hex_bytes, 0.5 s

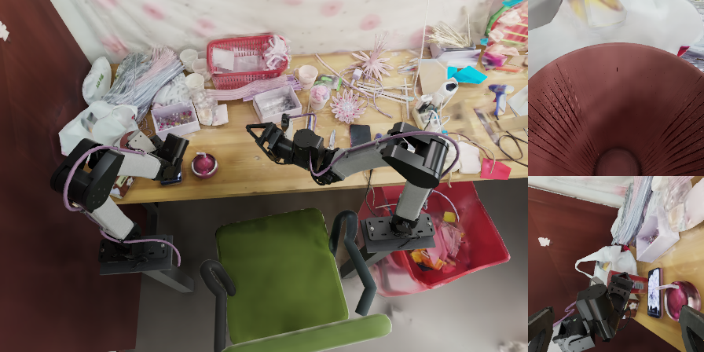R -32 837 524, -83 14 53, 24 96 13, 89. L -411 950 540, -72 39 57, 61 -3 79, 74. Camera 1040, -1 91 42, 100 1 0

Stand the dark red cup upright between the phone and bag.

80080080080080080000680980C8057F68037E634A
